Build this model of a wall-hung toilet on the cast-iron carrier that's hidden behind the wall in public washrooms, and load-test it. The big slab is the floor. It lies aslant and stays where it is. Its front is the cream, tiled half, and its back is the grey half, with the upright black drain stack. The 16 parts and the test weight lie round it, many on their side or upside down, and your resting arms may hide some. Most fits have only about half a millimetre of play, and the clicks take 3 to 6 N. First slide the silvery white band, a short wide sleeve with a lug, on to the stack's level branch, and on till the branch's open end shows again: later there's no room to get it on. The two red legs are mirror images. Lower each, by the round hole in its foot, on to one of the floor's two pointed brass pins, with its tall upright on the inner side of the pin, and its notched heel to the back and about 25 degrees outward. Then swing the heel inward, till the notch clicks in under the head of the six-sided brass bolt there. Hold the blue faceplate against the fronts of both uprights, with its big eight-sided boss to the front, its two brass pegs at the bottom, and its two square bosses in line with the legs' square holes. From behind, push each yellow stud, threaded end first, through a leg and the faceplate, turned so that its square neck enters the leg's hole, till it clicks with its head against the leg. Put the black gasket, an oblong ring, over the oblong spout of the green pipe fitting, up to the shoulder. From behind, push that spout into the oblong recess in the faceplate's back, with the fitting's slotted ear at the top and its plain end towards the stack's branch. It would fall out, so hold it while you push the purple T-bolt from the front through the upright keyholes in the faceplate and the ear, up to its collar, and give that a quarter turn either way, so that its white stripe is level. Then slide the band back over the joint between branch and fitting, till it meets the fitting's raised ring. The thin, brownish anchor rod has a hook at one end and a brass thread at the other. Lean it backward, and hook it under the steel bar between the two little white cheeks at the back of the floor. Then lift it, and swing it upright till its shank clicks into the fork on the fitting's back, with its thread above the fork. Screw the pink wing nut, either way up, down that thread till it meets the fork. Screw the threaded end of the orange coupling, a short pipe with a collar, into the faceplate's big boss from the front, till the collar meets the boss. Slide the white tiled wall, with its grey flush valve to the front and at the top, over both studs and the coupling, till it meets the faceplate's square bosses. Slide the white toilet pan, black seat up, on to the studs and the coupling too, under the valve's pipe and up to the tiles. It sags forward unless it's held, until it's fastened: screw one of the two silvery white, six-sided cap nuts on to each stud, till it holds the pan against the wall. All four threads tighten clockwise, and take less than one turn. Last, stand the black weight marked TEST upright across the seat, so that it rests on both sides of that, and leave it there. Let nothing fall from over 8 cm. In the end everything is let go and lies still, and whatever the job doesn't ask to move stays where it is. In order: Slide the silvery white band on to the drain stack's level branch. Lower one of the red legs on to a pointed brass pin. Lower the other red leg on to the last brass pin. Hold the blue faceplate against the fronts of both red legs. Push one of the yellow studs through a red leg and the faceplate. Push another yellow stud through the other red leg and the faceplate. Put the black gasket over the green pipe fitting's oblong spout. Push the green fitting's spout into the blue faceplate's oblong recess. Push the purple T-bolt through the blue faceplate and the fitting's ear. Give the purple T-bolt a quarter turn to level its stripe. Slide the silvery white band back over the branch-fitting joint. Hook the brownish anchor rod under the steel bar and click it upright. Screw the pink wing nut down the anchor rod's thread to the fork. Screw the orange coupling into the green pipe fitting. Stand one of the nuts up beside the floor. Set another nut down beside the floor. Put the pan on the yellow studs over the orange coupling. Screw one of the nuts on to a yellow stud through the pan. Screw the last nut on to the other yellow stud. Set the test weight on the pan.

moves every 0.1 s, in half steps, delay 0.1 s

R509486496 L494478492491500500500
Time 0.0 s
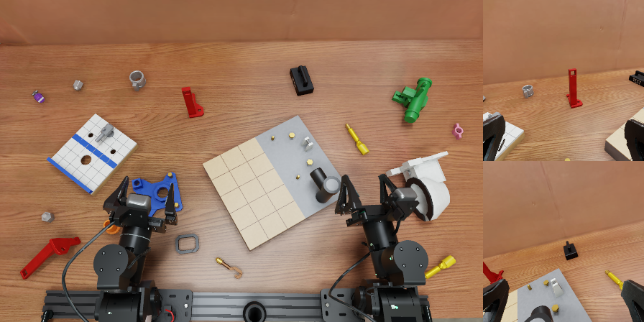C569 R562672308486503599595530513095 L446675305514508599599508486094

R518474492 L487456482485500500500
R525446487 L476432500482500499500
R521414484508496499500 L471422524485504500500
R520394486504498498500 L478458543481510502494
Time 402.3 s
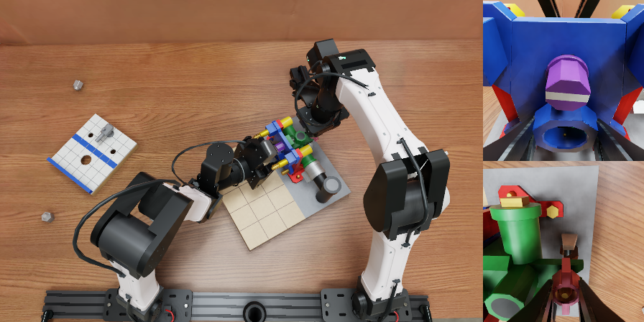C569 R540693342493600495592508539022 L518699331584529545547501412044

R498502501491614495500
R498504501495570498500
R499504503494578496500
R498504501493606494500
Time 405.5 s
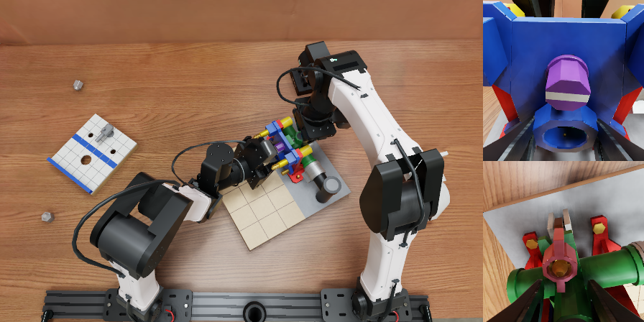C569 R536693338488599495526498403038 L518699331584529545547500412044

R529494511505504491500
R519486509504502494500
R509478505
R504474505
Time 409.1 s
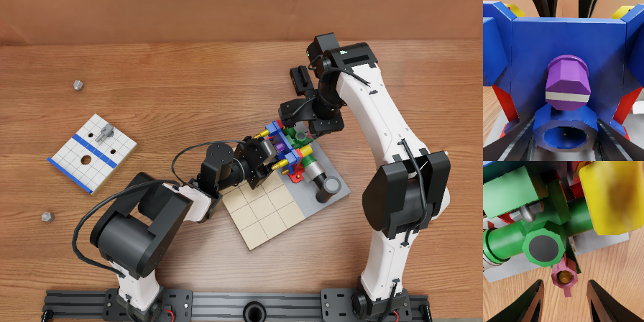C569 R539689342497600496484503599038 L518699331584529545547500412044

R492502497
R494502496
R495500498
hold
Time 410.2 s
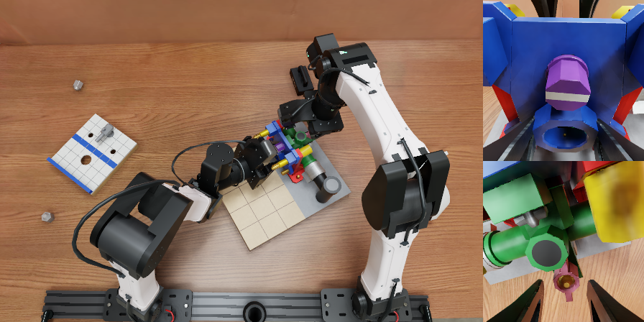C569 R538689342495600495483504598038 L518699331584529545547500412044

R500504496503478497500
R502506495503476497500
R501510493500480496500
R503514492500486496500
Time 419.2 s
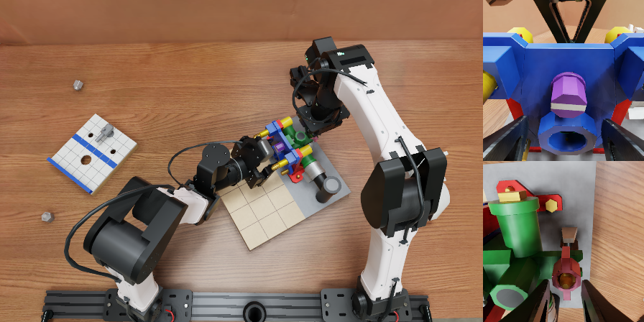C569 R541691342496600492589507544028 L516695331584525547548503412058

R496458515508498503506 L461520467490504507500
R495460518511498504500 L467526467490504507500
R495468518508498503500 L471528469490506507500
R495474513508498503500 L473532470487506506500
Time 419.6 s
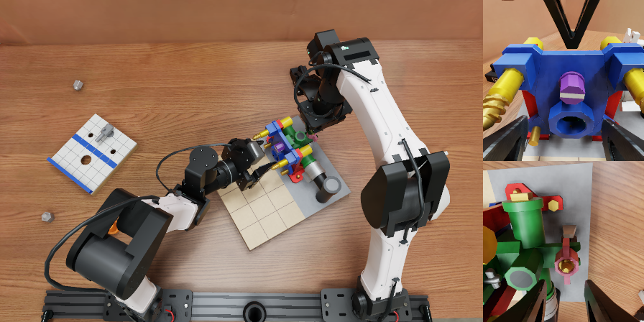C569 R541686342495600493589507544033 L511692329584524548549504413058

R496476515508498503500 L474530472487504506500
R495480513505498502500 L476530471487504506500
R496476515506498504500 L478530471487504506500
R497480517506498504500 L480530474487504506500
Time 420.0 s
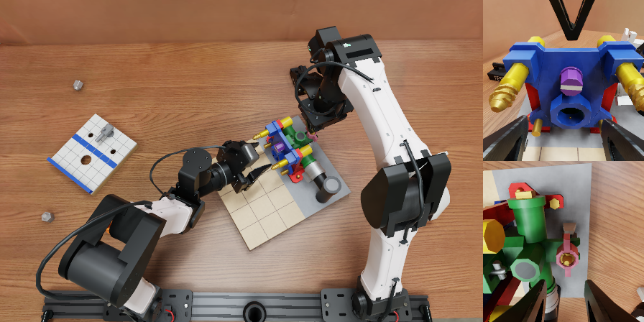C569 R541683342495600494589507544033 L508691327584524548548504413058

R496490515505498502500 L483534477487504506500
R495494513 L488534479488504508500
R497496512 L491536480488504508500
R497496512 L491534480487504506500
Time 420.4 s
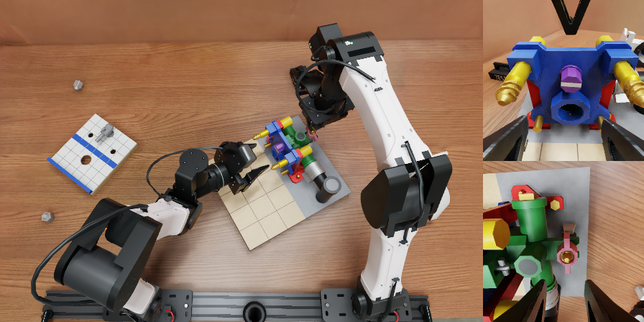C569 R541682342495600495589507544033 L507691326584525548548504412058

R497496512 L491534480487504506500
R496496511 L492534482487504506500
R498498505 L493526485491502504500
L496516491
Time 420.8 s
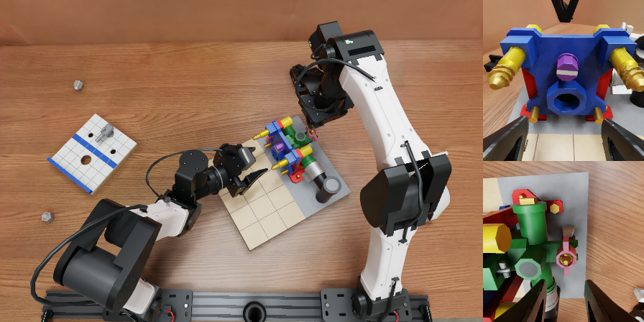C569 R540681343495600496589507544033 L507694325584528546547502412058

L498512495
L499508498
L498506501
L498506501
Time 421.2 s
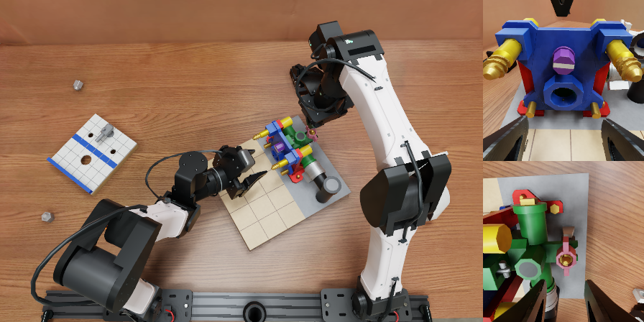C569 R540681343495600496589507545033 L506695324585529545547501412058

L500506500
L500504500
L500506500
L500504500
L500504500
L500504500
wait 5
R508472499506508499500 L491488495495498504500
R516442497514514498500 L481474491490494511500
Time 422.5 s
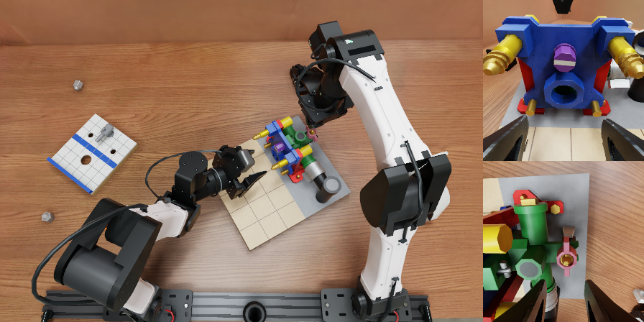C569 R540681343494600496589507545033 L506696323584531544547499412058

R535426491519522498500 L474450496496492511500
R556412483525528497500 L475426507507492506500
R566408477524530496500 L476432515510492507500
R578426463519528494500 L474432516510490507500
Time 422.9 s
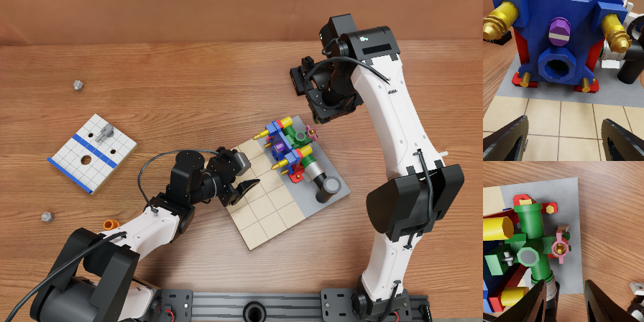C569 R544672343493600504592505539033 L501697318580544541549491413058

R581454457511528491500 L472428515510490507500
R588468456507528490500 L470428516510490507500
R588474458509526491500 L465430516509490509500
R590476457512524492500 L459432512509492509500
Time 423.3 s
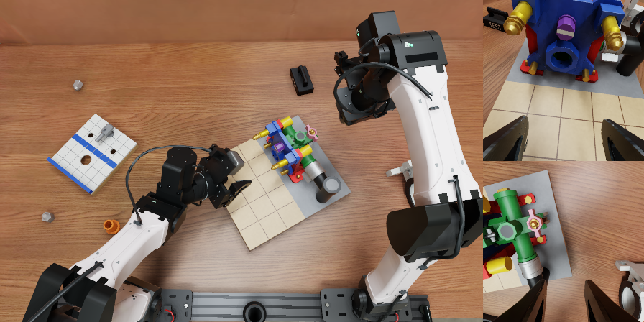C569 R556664338496599511596501527033 L495693316576552540553489416058

R589478453512522492500 L457432511509492509500
R589482453512520492500 L454432510509492511495
R586486452512518492500 L452434506508494512495
R584490453512518492500 L451436504509494511500
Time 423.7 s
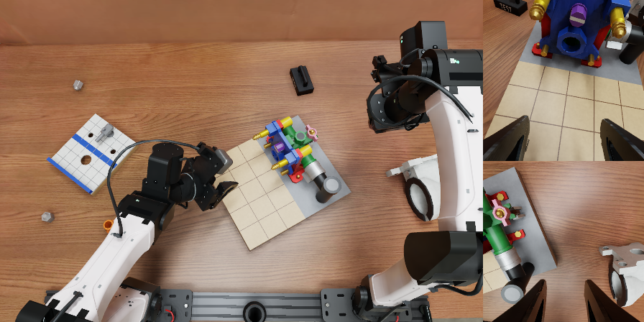C569 R570661332499598518599499514033 L487690313569561539557486419056

R583492451512516492500 L446438502509496511500
R583494451512516492500 L441442500508496512500
R583496449510516493500 L441444500508496512500
R577498452512518492500 L437446498507498515495
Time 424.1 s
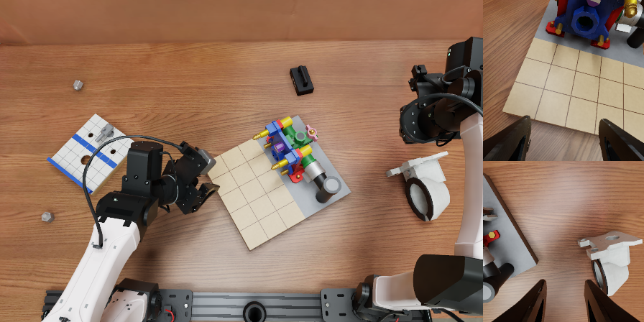C569 R585659326504597525600496502033 L476687310562570537563485424054

R570500455513518494500 L431448494505498515495
R563502456513518494500 L425450494507498516500
R549504463514518496500 L423454495508500518500
R534504469514518496500 L422460493506502519500
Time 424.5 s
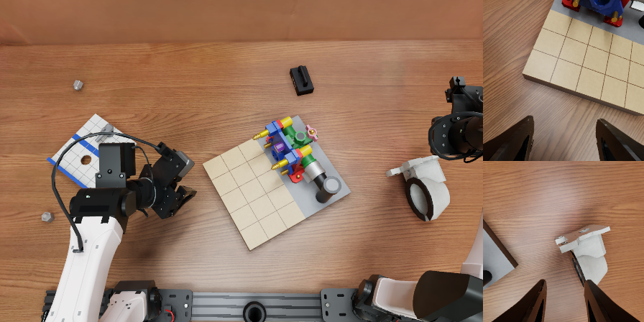C569 R598658321511594531599493489034 L463685305554578533568482429050

R524504471512520497500 L420464492505502522500
R515504476508516499500 L439474501508504518500
R509504481504512500500 L436480500505502522495
R502506486503510501500 L427484494500500524495
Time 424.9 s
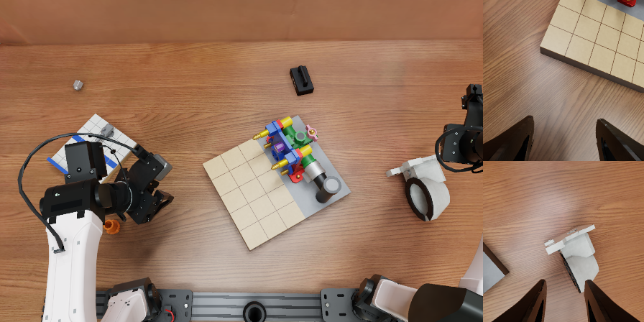C569 R602658318515592536598491482034 L452682301547583530571484432049

R501506487503508501500 L414488489496498526500
R499506487503508501500 L430488496502500523500
R499504487503506501500 L429492495500502524500
R500502491 L423496489494500527500
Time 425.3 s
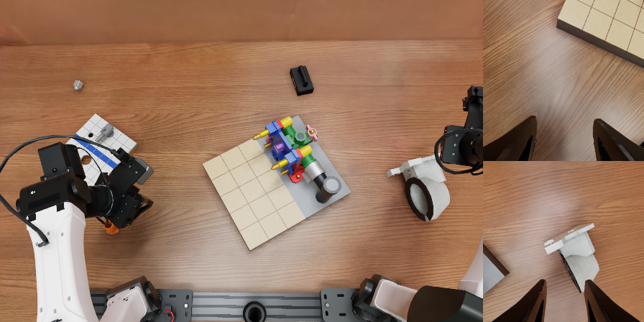C569 R603659318515592536598492480034 L441683298540588526575485435046

R502502495 L409500484491496528500
R501504497 L430498490494500525500
L431504489493498527500
L424510486487496530500
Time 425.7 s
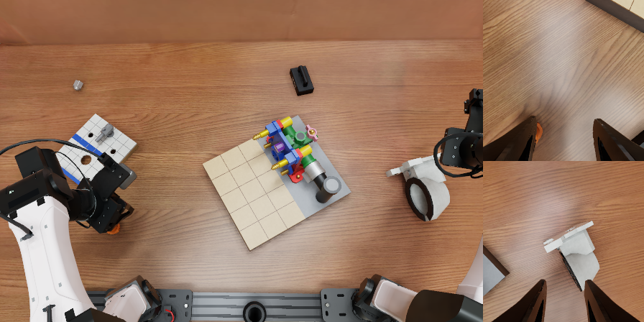C569 R603659317516592537597492479034 L430685294531593520578487439046

L418514484485494531500
L423522484482494532500
L433524488484494532500
L440526490485492529500
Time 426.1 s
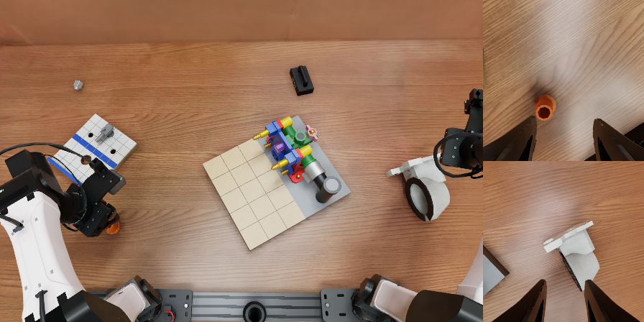C569 R603659317516592537597492478034 L421689291521597512581489442046

L452524487485492524500
L467526486485492520500
L478524490488492517500
L485522491489492514500
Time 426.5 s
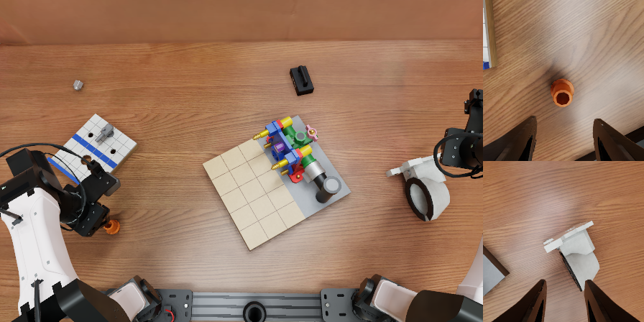C569 R603659317516592537597492478034 L414694290509599505583495444046

L488520492491492513500
L492518497491494513500
L492518497492494510500
L493516499492494510500
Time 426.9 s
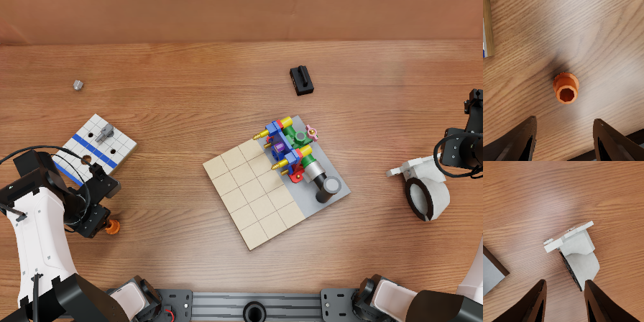C569 R603659317516592537597492478034 L413697289504600501585497447046

L493512499493496510500
L496506500495496509500
L496502500497498508500
L496500502499498507500
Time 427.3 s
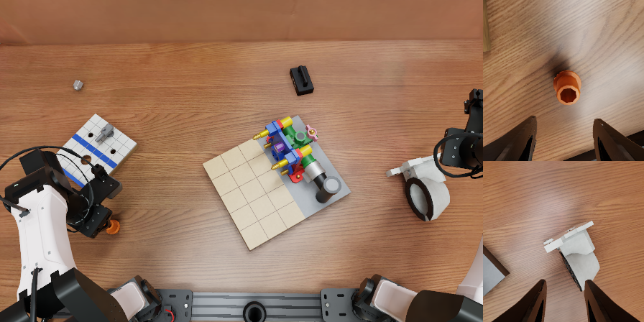C569 R603659317516592537597492478034 L412699288502600498586497449046

L496500502
L496500502
hold
hold
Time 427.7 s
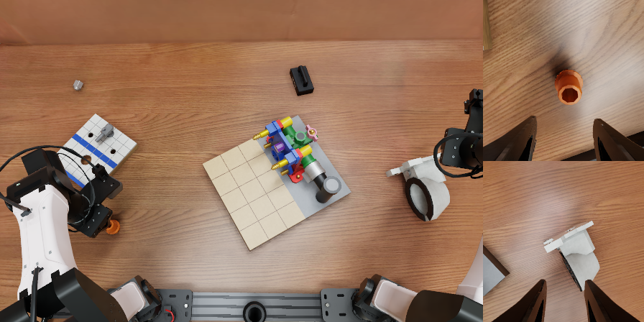C569 R603659317516592537597492478034 L412699289500600497586498449046

hold
hold
hold
L504512500502486499508
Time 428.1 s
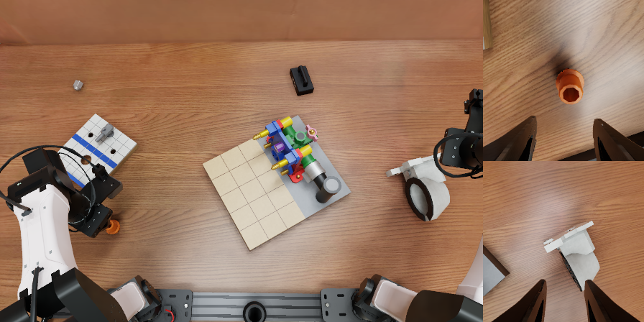C569 R603659317516592537597492478034 L412699289499600497586499449046

L507528501504470500508
L510538498504460498505
L512538497504458498500
L510524498504468498500
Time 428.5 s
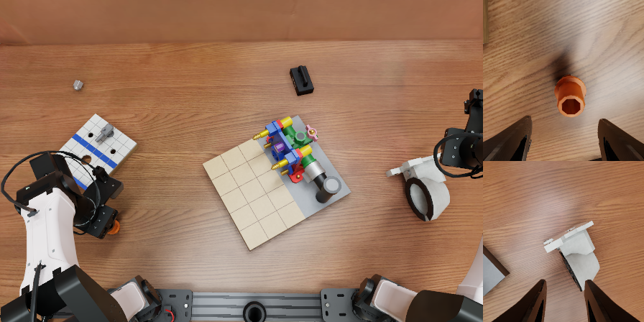C569 R603659317516592537597492478034 L412704288499600499592501461053

L506520499502480499500
L503520503502490499500
L503520501
L504520498
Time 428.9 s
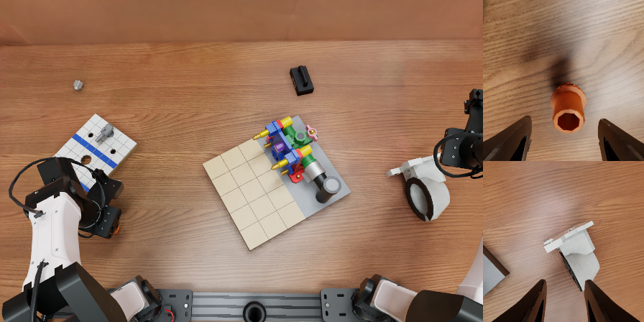C569 R603659317516592537597492478034 L413708288498600500595502470053

L504518498
L504518498
L504520498
L504522498
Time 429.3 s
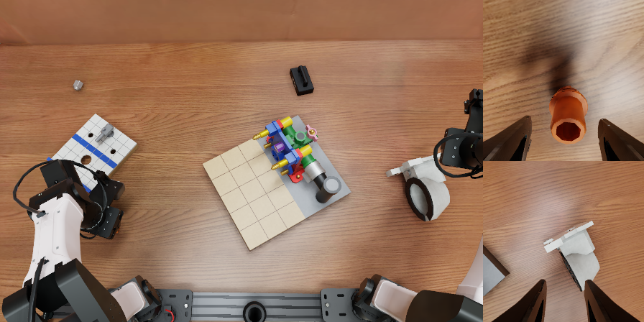C569 R603659317516592537597492478034 L413711288498600501596502471053

L504518498
L504510498498500496495
L502506499498500496495
L502504499
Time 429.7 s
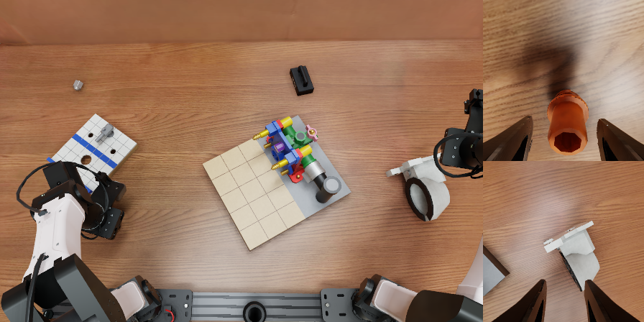C569 R603659317516592537597492478034 L413713288498600500596502471050

L502504499
L502504499
hold
L503502501501500497488
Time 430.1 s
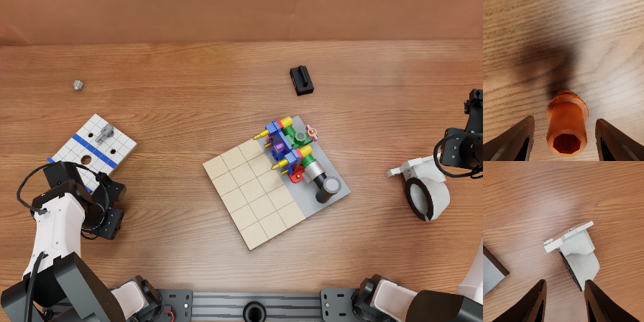C569 R603659317516592537597492478034 L413713288499600500596501471049

L503500501501500497488
L503500501501500497494
hold
hold
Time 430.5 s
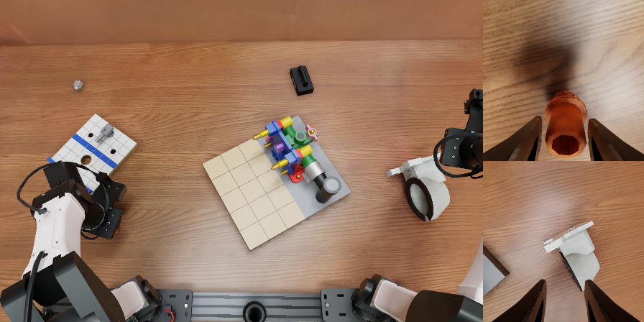C569 R603659317516592537597492478034 L413713288499600500596501471038

hold
L501500502500502500486
L500500500500502500486
L498500501500500500494
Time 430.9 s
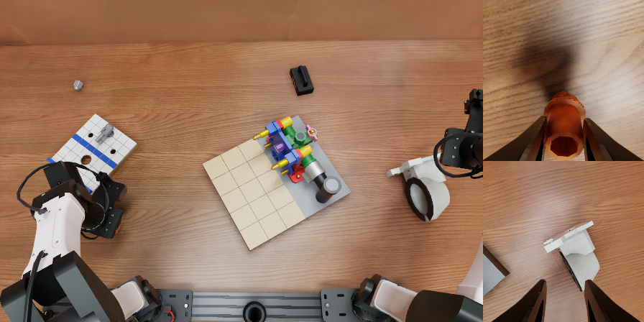C569 R603659317516592537597492478034 L414713288500600500596500471028

hold
hold
hold
L500500500500500500473
L500500500500500500473
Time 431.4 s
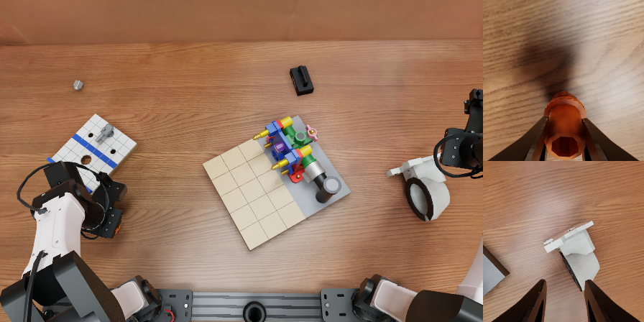C569 R603659317516592537597492478034 L414713288500600500596500471026

L500500500501500502475
L500500500500500500475
L500500500500500500475
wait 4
L500478500499498498490
L499458498499494494490
L501438508502488484490
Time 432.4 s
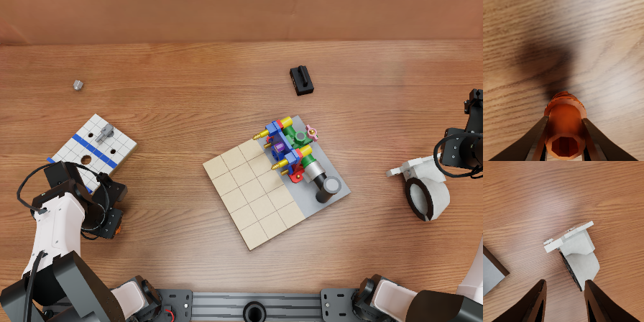C569 R603659317516592537597492478034 L414713287502600497596498471026

L499426522507480477490
L511426528508476470490
L524434529508472464490
L541444532506472460490
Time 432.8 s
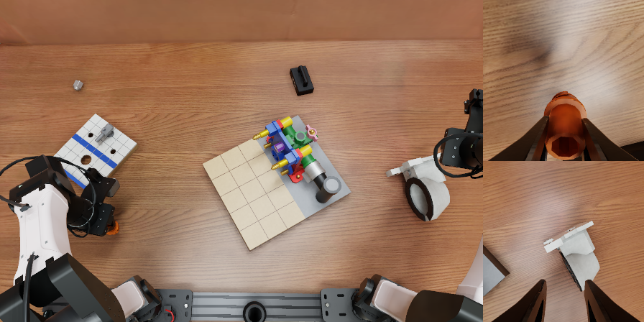C569 R603659317516592537597492478034 L416703286516599495596484479026

L551448536506470460490
L561454538505470458490
L568458539505468458490
L577462540503468457490
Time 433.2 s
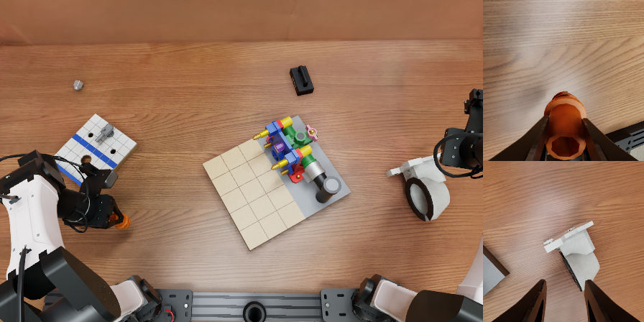C569 R603659317516592537597492478034 L424698289537593498593463492026

L585464543502468455490
L591470542501468453490
L596474538497466451490
L572482524496474462490
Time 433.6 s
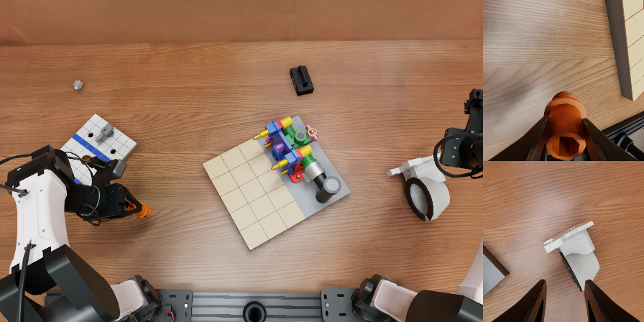C569 R603659317516592537597492478034 L437694294555584505584445503026

L573484522494474463490
L582486526495474460490
L572486518495478465490
L575482516494476463490
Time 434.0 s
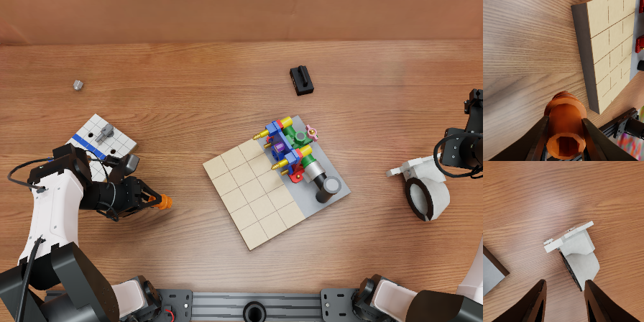C569 R603659317516592537597492478034 L448695298567573510572432512026

L582482522495474460490
L572482514493480466490
L570480510487478462490
L570482514490478463490
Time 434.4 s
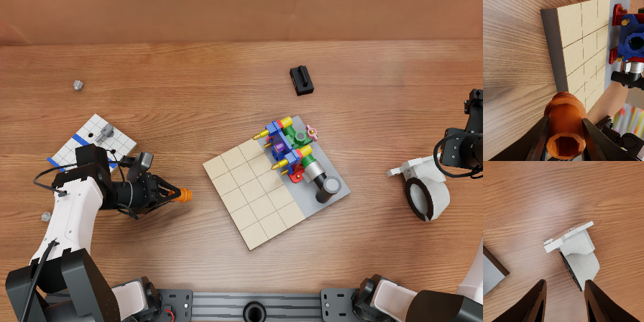C569 R603659317516592537597492478034 L459696302576563518560422517026

L576482512487478462490
L573482506482480460490
L564484502478480462490
L558488498475482465490
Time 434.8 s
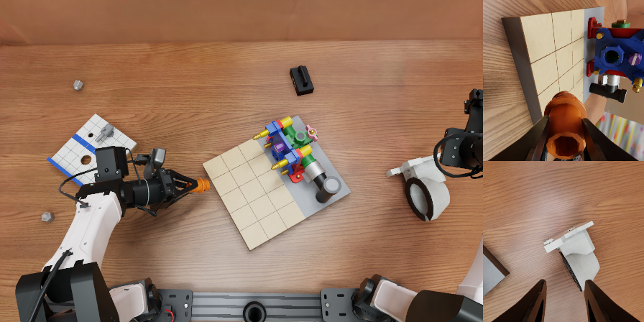C569 R603659317516592537597492478034 L470696307582550527547414517026

L553490496474484468490
L548494498475486470490
L543498498474486472490
L540500497475486474490
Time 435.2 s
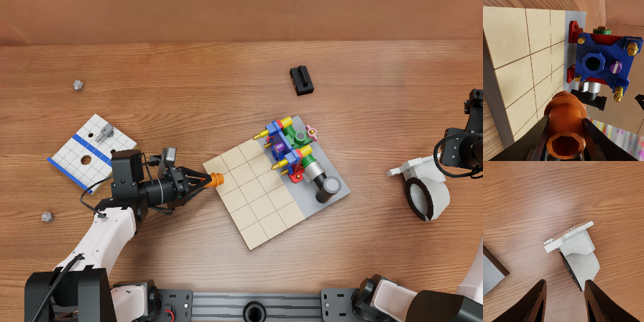C569 R603659317516592537597492478034 L478695310586539532534408520026

L540506497473488475490
L537514499472488477490
L534518502471486480490
L531518506474484481490
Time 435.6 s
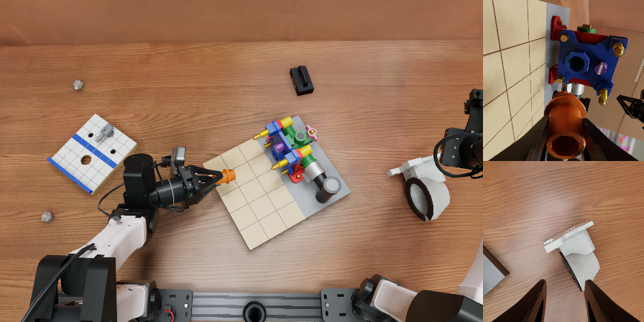C569 R603659317516592537597492478034 L485694311590528535521405522026

L531518510474482481490
L530520513474482481490
L525522513475482483490
L520520515478482486490
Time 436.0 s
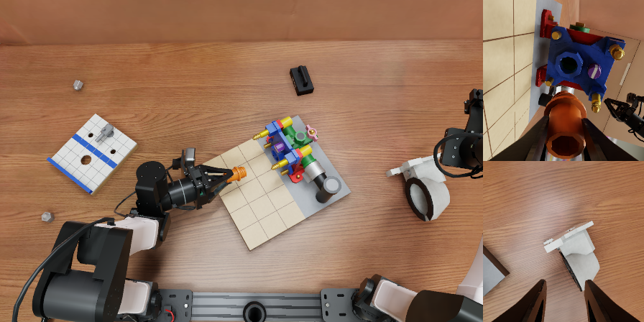C569 R603659317516592537597492478034 L492694312591519537510404525026

L518518516481484487490
L519516518483484486490
L518516516483484488490
L518514516485484487490
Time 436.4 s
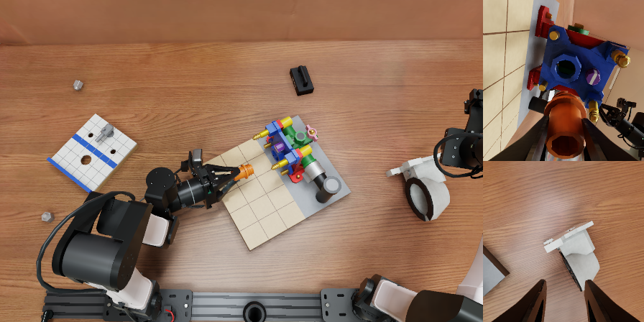C569 R603659317516592537597492478034 L496695314591513540501404529026

L525512522489486490490
L529516526488488492490
L530510532493490494490
L519496533499490494490
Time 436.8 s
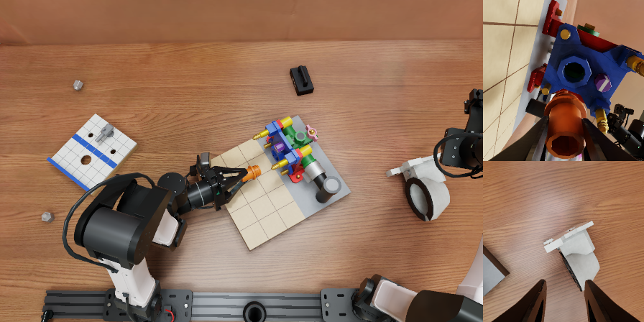C569 R603659317516592537597492478034 L501699314590512542496406535026

L516492530500490496490
L517494528501492497490
L519494529503492497490
L519496527503492497490
